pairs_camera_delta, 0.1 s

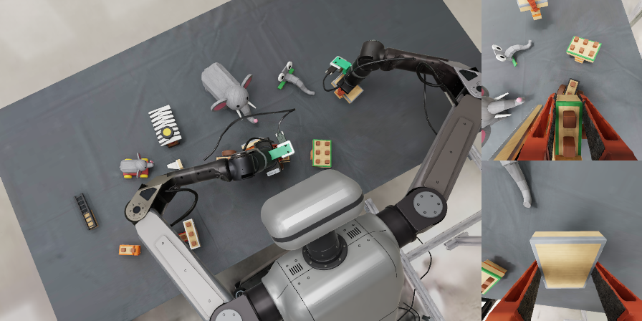R 368 -251 1259, -1 18 98, 71 -69 13, 63. L 114 -24 1153, 49 -17 85, 39 92 -3, 31. Camera 1281, 0 -21 -98

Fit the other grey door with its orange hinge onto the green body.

R: position x=-4 y=+4 z=-14 rotation rx=+2.4 ry=-2.4 rz=-1.7 grip=-12 | L: position x=-2 y=-7 z=-3 rotation rx=-1.4 ry=+0.1 rz=-3.2 grip=-12
